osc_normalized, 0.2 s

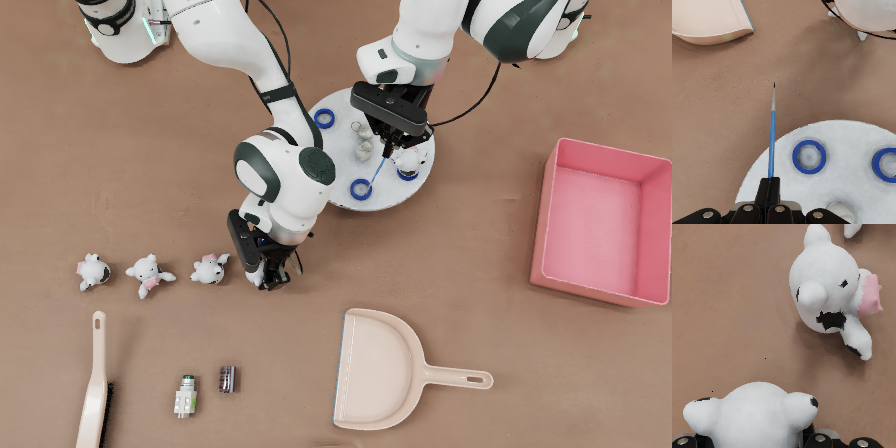R 625 -155 36, 31 -41 -86, -90 -42 -12, 53. L 446 108 252, 28 -15 -95, -51 -86 -1, 3. Camera 871 32 1047, -34 -2 -94, 0 100 -2

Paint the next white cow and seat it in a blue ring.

[-0.003, 0.004, 0.105, 0.004, 0.010, 0.014, 0.71, 0.083, 0.050, -0.005, -0.005, -0.014, -0.262, 1.00]
